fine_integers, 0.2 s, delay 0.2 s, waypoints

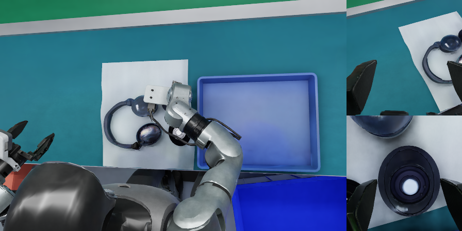R 262 -20 24, 3 30 -95, 99 -15 -2, 68. L 154 286 227, 75 -29 -60, -33 -94 3, 82. Camera 155 -192 850, 8 20 -98, 5 -98 -20
26182,-1997,2434,-22161,-18925,-3173,6807,15396,28586,22661,26235,-4319,13063,8173

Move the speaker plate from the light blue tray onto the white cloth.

26333,-1801,1670,-21913,-19082,-3373,5202,15397,28592,22667,26239,-4324,13064,8175
